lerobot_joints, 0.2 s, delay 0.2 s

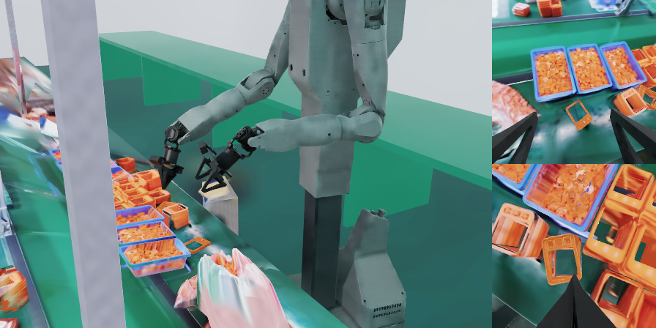R joints -21 -13 29 54 5 -33 33, 644 -107 107, 34 38 -86, 68 -73 -5, 0. L joints -8 5 3 -97 6 43 6, 573 251 252, 74 -8 -67, -3 -100 9, 89. Torso joints -30. Base. Camera 929 1804 897, -29 -89 -34, -95 31 0
{"right_j1.pos": -21.0, "right_j2.pos": -13.2, "right_j3.pos": 28.6, "right_j4.pos": 54.4, "right_j5.pos": 4.8, "right_j6.pos": -32.8, "right_j7.pos": 33.0, "right_grip.pos": 0, "left_j1.pos": -7.5, "left_j2.pos": 4.6, "left_j3.pos": 2.7, "left_j4.pos": -97.5, "left_j5.pos": 6.1, "left_j6.pos": 42.8, "left_j7.pos": 5.5, "left_grip.pos": 99, "t1.pos": -30.0, "forward.pos": 0.0, "left.pos": 0.0, "turn_left.pos": 0.0}

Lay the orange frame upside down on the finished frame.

{"right_j1.pos": -24.5, "right_j2.pos": -12.8, "right_j3.pos": 31.9, "right_j4.pos": 45.2, "right_j5.pos": 6.8, "right_j6.pos": -24.0, "right_j7.pos": 35.5, "right_grip.pos": 38, "left_j1.pos": -7.5, "left_j2.pos": 4.6, "left_j3.pos": 2.7, "left_j4.pos": -97.5, "left_j5.pos": 6.1, "left_j6.pos": 42.8, "left_j7.pos": 5.6, "left_grip.pos": 99, "t1.pos": -30.0, "forward.pos": 0.0, "left.pos": 0.1, "turn_left.pos": 0.0}
